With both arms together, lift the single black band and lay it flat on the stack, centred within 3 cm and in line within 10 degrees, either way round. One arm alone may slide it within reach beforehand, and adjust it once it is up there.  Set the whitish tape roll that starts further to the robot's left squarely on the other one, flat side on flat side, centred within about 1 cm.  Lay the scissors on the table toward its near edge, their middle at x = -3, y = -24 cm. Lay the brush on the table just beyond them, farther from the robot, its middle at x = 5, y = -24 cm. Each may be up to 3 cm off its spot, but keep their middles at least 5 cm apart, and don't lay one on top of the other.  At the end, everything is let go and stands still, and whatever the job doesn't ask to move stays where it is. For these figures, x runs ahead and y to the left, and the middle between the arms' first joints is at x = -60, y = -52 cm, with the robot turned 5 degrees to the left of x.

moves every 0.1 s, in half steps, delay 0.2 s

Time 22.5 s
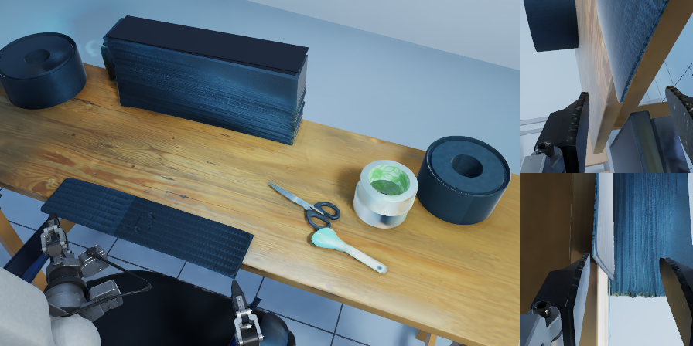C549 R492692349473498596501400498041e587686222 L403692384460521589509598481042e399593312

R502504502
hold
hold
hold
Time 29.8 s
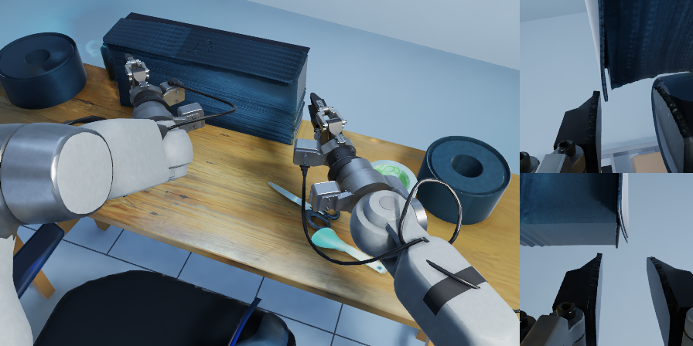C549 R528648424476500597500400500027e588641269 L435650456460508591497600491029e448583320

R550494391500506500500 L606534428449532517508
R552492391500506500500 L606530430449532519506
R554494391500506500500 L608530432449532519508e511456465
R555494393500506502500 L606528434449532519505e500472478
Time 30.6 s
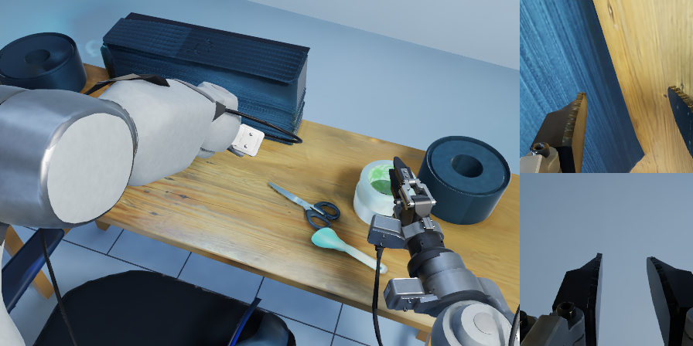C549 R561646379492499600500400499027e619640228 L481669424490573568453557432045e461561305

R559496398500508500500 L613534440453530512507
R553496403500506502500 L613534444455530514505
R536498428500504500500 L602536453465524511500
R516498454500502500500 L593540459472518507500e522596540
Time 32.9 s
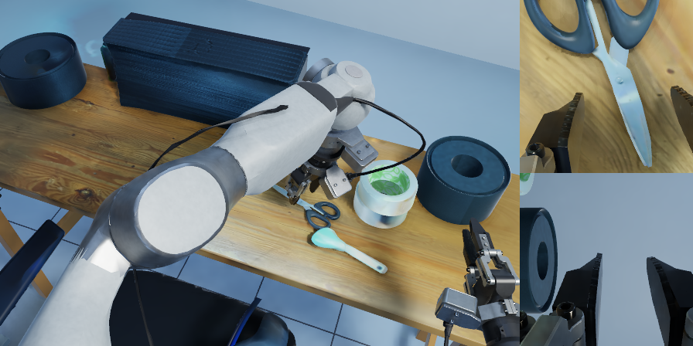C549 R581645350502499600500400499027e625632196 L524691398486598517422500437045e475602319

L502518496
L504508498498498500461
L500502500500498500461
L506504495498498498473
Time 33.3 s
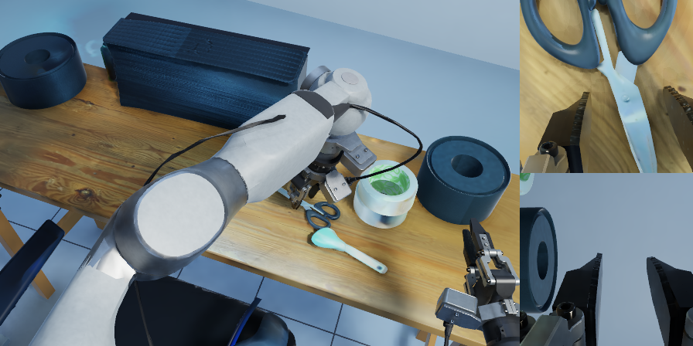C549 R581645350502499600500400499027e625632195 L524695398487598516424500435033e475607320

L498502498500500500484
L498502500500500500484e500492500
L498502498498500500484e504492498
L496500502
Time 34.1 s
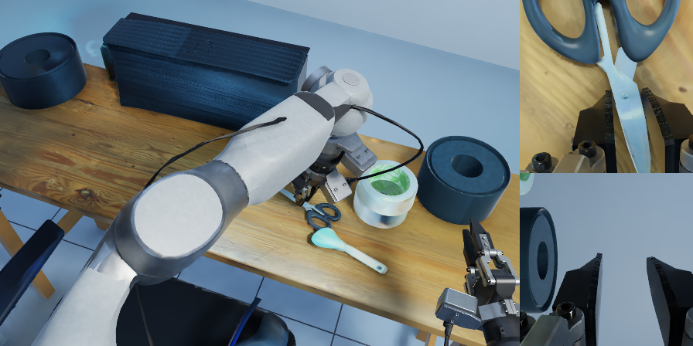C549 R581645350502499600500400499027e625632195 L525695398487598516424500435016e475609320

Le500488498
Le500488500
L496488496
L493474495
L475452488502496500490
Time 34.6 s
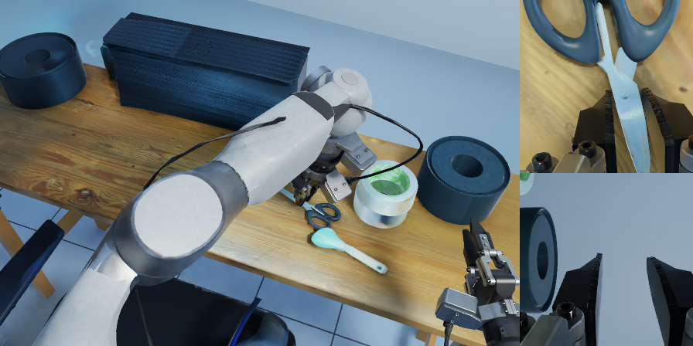C549 R581645350502499600500400499027e625632195 L524695398487598516424500435016e474608320

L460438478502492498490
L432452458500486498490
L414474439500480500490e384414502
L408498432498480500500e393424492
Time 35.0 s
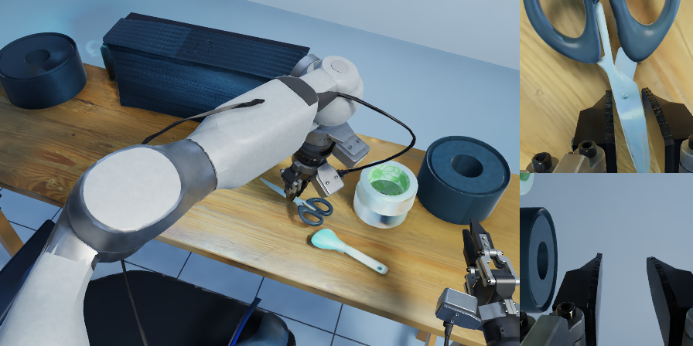C549 R581645350502499600500400499027e625632195 L517687394486598515428501431010e462599322

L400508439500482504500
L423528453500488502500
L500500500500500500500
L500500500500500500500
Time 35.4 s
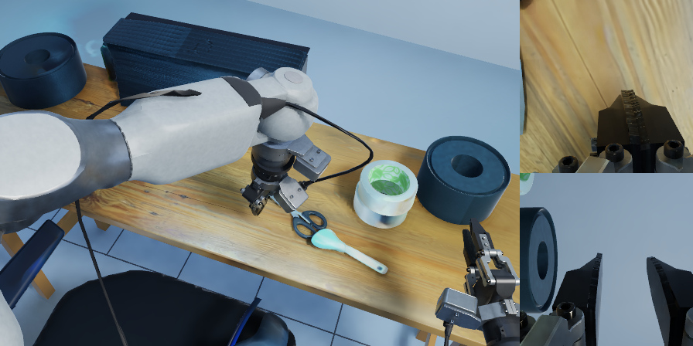C549 R581645350502499600500400499027e625632195 L501686384484598513439501421000e443588322

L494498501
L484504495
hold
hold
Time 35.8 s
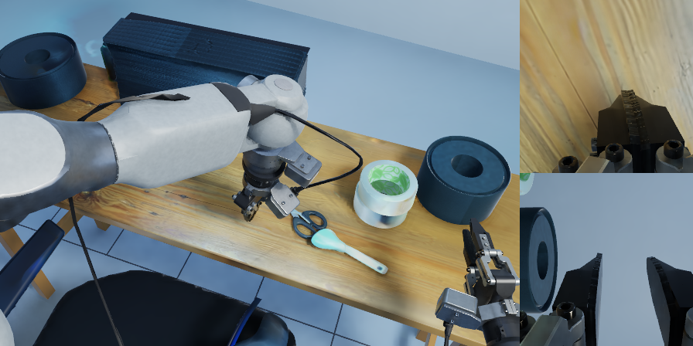C549 R581645350502499600500400499027e625632195 L497688382484598512440500420000e439587322

hold
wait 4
L509500505498502498514
L519498508498504496510
L538498519493508493535
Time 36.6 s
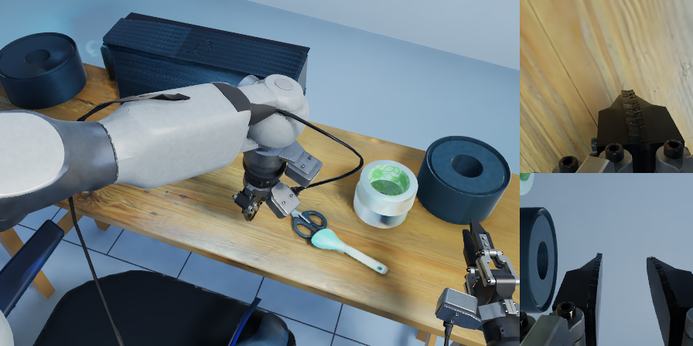C549 R581645350502499600500400499027e625632195 L498687382484598513440501420001e440587322

L554498525489514489528e556512503
L559502533491512489530e568518502
L550506540493510493516
L547514534493508493509
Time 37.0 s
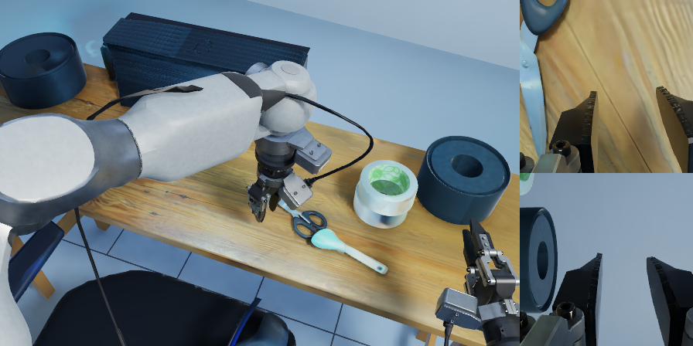C549 R581645350502499600500400499027e625632195 L507687385492599508434500425035e447590322

L547516530495504492500
L534512521496502496500
L521508514498502496500
L509504509
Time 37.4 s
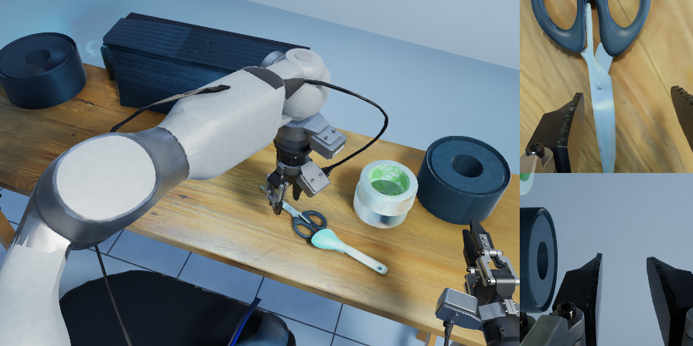C549 R581645350502499600500400499027e625632195 L517689391496600504429500430047e459597323

L502500504e512500497
Le512498497
L498500502
L498500502
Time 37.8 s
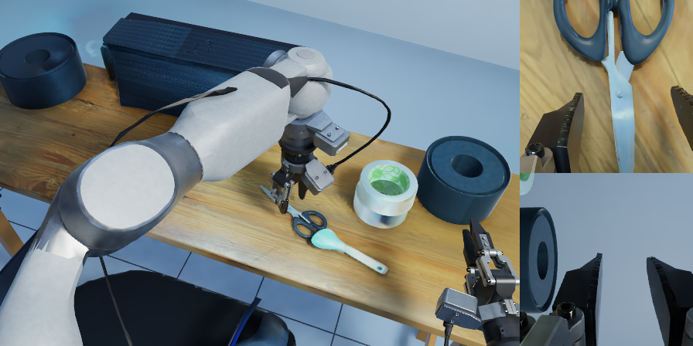C549 R581645350502499600500400499027e625632195 L519690392498600503429501430047e463600323

hold
hold
L500506502500498502487
L500512502498498502487
L500516500498498500491
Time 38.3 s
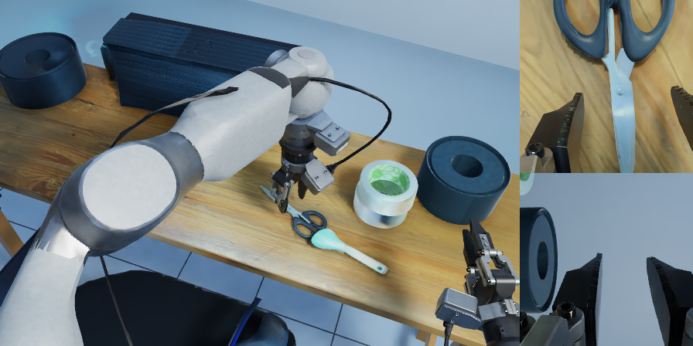C549 R581645350502499600500400499027e625632195 L519690393498600503429501430046e463600322

L500514502
L498512502
L498514500
L500512500
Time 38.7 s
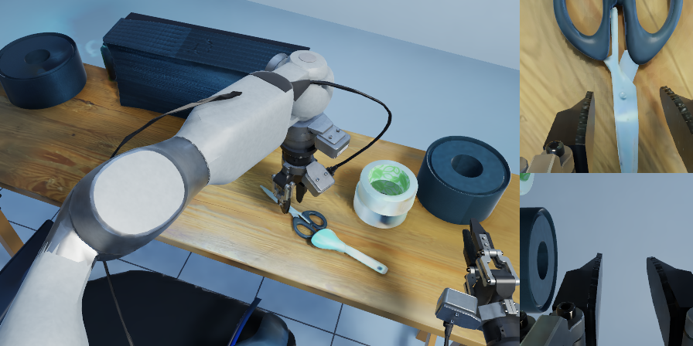C549 R581645350502499600500400499027e625632195 L519692393498600503429500429036e465602322

L498512498
L498510500
L500510500
L498510500
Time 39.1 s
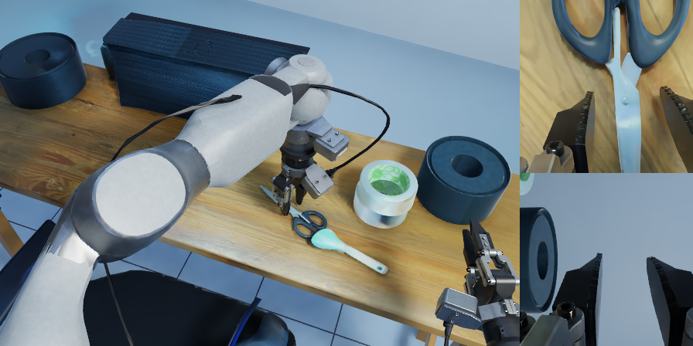C549 R581645350502499600500400499027e625632195 L519694393498600503430500429036e465603322

L500510500
L500510498
L500510498
L500500500
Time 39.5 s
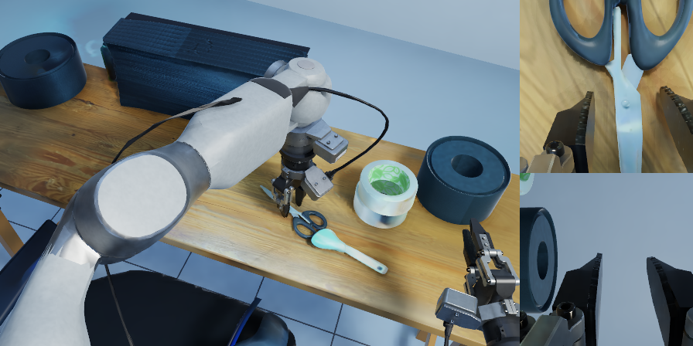C549 R581645350502499600500400499027e625632195 L519696393498600503430500429035e465604323

hold
hold
hold
L500500498
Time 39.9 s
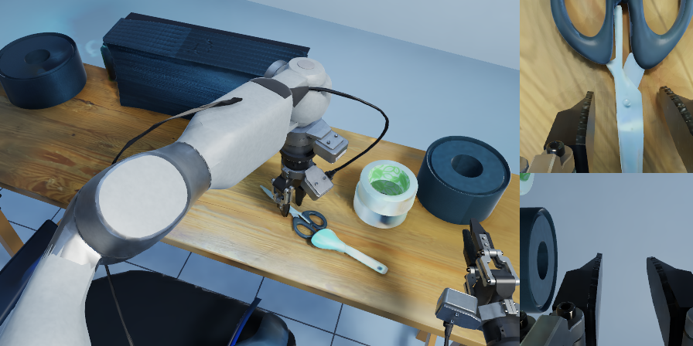C549 R581645350502499600500400499027e625632195 L519696393498600503430500429035e465604322

L500498500
L500498500500500500465
L502498500500500500465
L500500500500500500477
L500500500500500500486
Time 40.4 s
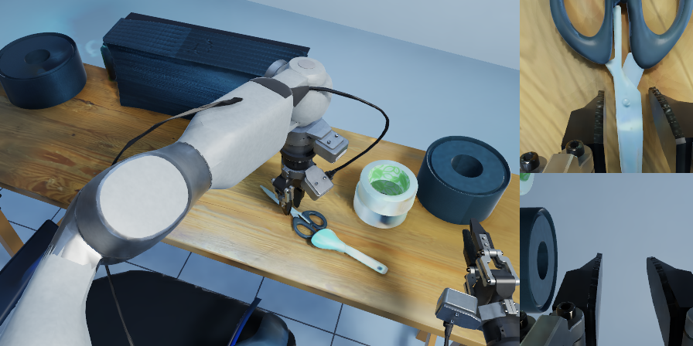C549 R581645350502499600500400499027e625632195 L519695393498600502430500429019e465604322

L500500500500500498486
L500500500500500498486
hold
hold
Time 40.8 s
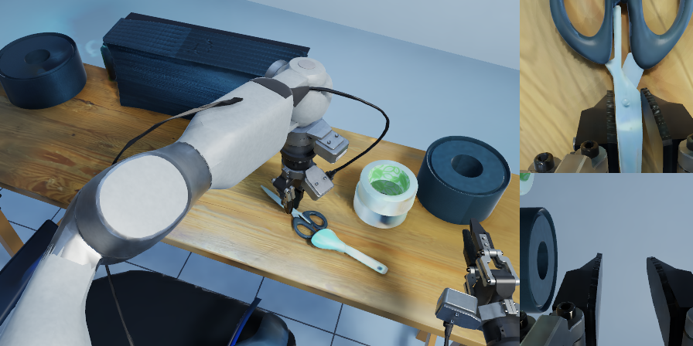C549 R581645350502499600500400499027e625632195 L519695393498600502429500429015e465604322

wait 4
L498488498
L496476496
L481454490500494500490
L468442483500490500490
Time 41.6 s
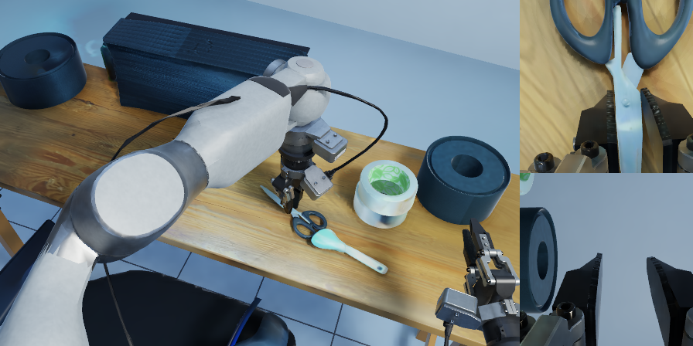C549 R581645350502499600500400499027e625632195 L519694393498600502429500429015e463602323

L441454467500478500490
L421474451500466502490
L415502445498468502490e406434484
L427518446498474500490e424446481
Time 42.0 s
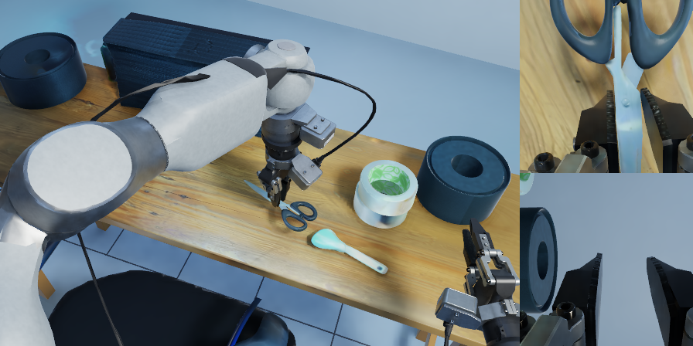C549 R581645350502499600500400499027e625632195 L509685389498600503440501420015e451592322

L436536462500484504490
L453546472
L478542480
L487532489
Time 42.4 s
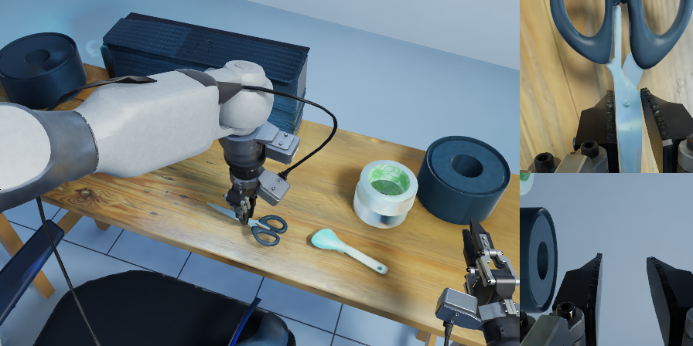C549 R581645350502499600500400499027e625632195 L496689381498600503455501411015e436583320

L494520497
L496512498
L496506500
L496504500
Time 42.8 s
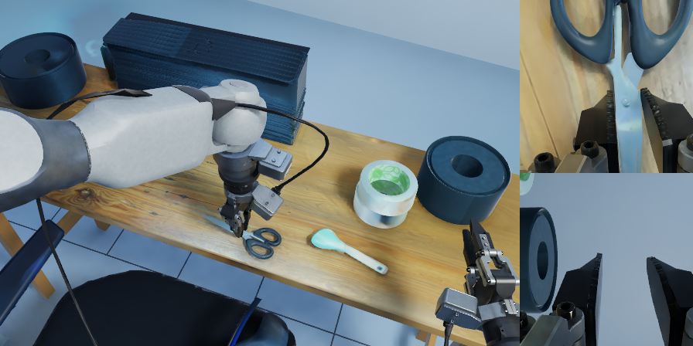C549 R581645350502499600500400499027e625632195 L494694379498600502454501411015e433585320

L496502500e508494499
Le508494499
hold
hold
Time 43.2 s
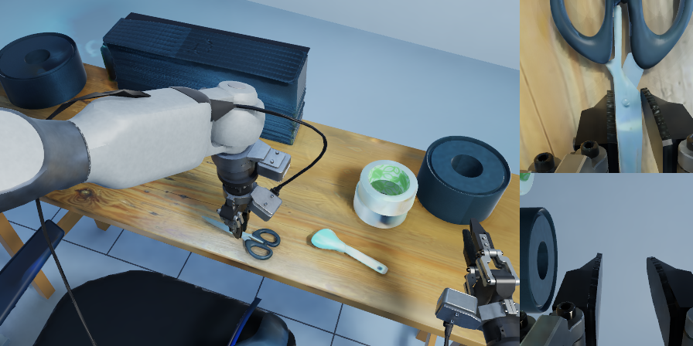C549 R581645350502499600500400499027e625632195 L493695379498600502455501411015e434585320

hold
hold
hold
hold
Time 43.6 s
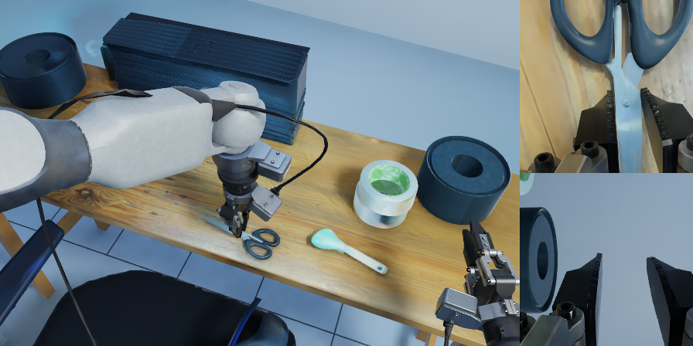C549 R581645350502499600500400499027e625632195 L493695379497600502454501411015e434584320

hold
L502500500500500500518
L502500500500500500518
L500500502500500500515
L498500502500500500505
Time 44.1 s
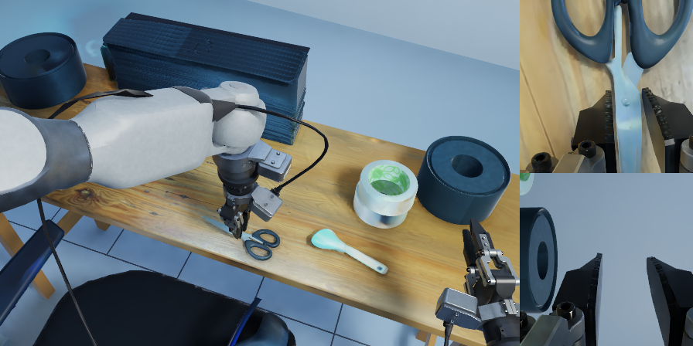C549 R581645350502499600500400499027e625632195 L494695379497600502454501411022e434584320

hold
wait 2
L500490500
L500478500
L512454499
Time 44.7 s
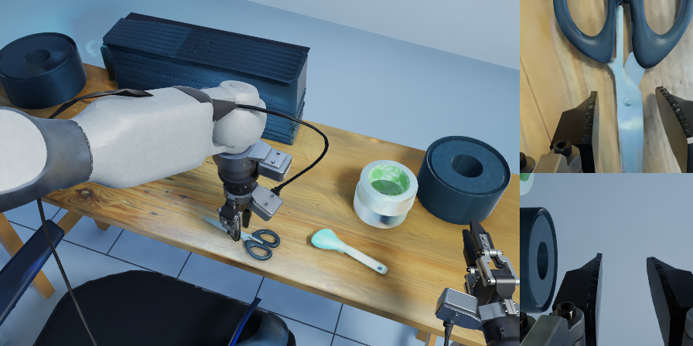C549 R581645350502499600500400499027e625632195 L494695379497600502454501411031e434584320

L524440496500502496500
L561448490497506492507
L587464484493508491507e552486497
L608478476493508489512e568496500
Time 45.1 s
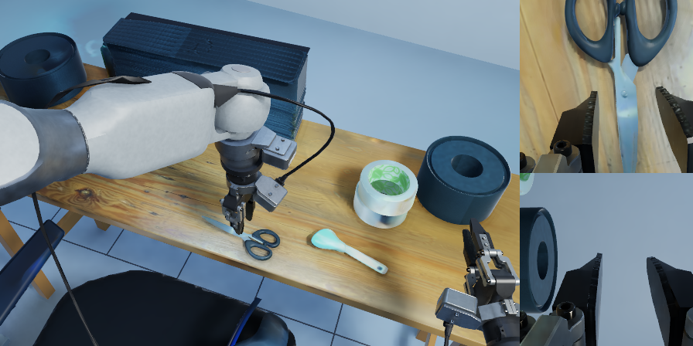C549 R581645350502499600500400499027e625632195 L497686378499600501453500412032e436581319

L607484480493508489509
L610486478493510487512
L614486478493510487508
L608496478493508489509
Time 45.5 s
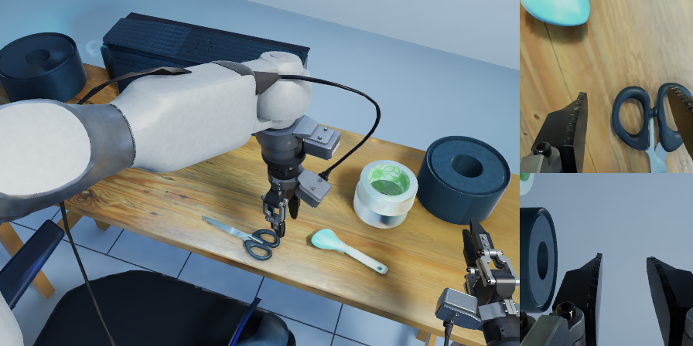C549 R581645350502499600500400499027e625632195 L518682373507600495448499415045e448581319

L601506481493506489506
L581528483495504492500
L565544488497502494500
L543542490
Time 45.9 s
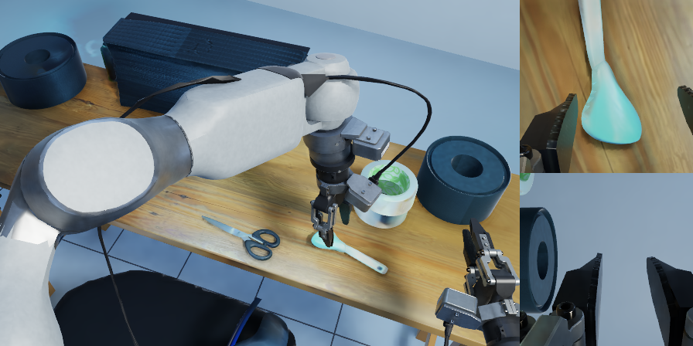C549 R581645350502499600500400499027e625632195 L540682368514598490443500418054e460587320

L528528493498502498500
L514510501
L504502500
L500500500
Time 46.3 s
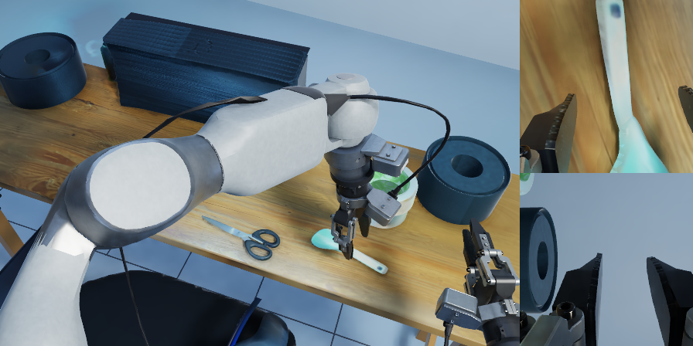C549 R581645350502499600500400499027e625632195 L548689367516598488442500419055e467593320

hold
L502508500500496500489
L502516500500492500489
L500528496498492500484
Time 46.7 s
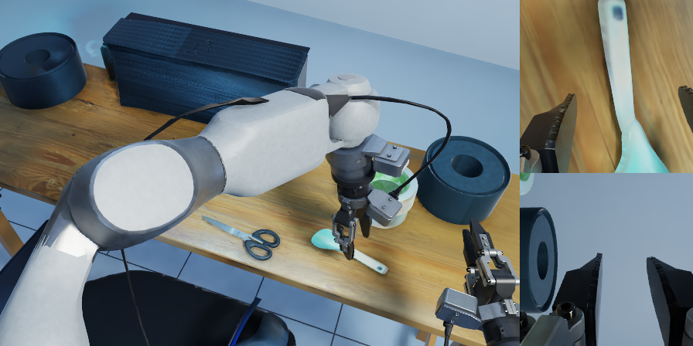C549 R581645350502499600500400499027e625632195 L548689367516598488442500418054e467594320

L498536496498492500489
L498530496500494500494
L497520494
L498508496498500500463
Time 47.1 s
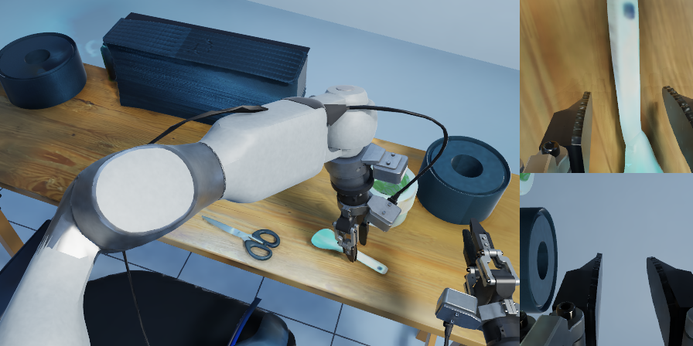C549 R581645350502499600500400499027e625632195 L548694367517598489447500415038e467596320

L498504500498500500463e494512505
L500500502500500500475e494510505
L502500500500498498483
L498500500500500500483
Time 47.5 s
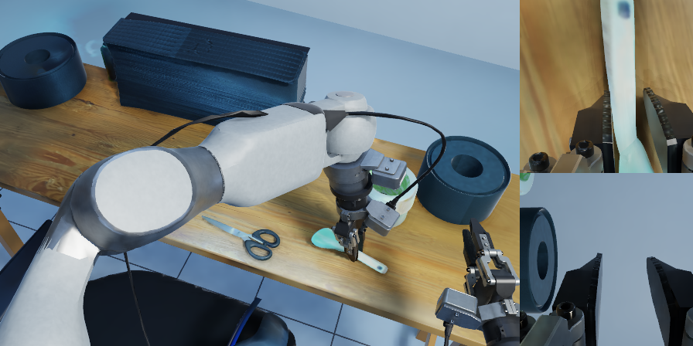C549 R581645350502499600500400499027e625632195 L548696366517598489446500416018e467597321

L498500500500500500483
L498500500
hold
hold
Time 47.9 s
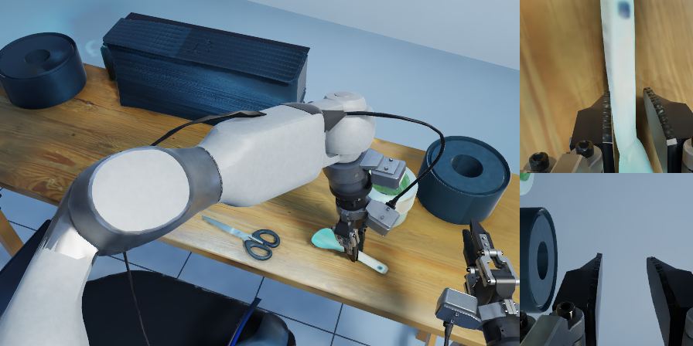C549 R581645350502499600500400499027e625632195 L548696366517598489447500415018e466598321

hold
hold
L498488502
L494478505
L483456514
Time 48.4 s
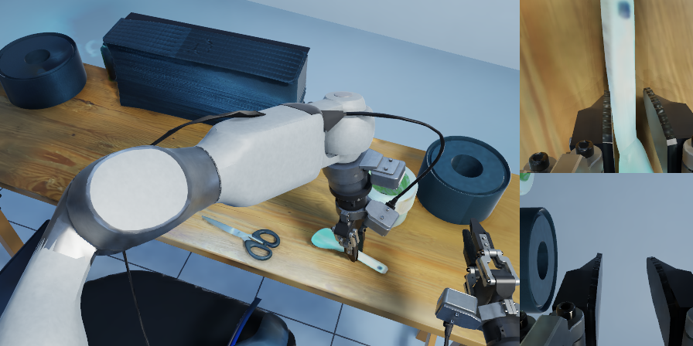C549 R581645350502499600500400499027e625632195 L548695366517598489447500415018e465597321

L470442521500496500490
L445454539500488500490
L424474551500484500490
L405490559500480500490
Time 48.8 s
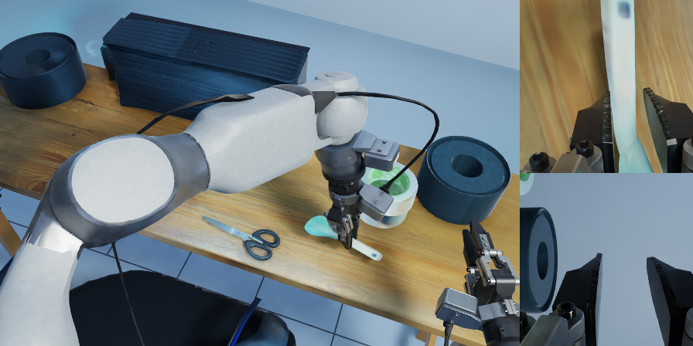C549 R581645350502499600500400499027e625632195 L543687370518598489449500414018e462593321

L401494561500480500490
L401498563500478500490
L401498563500478500490
L413508558500482500490
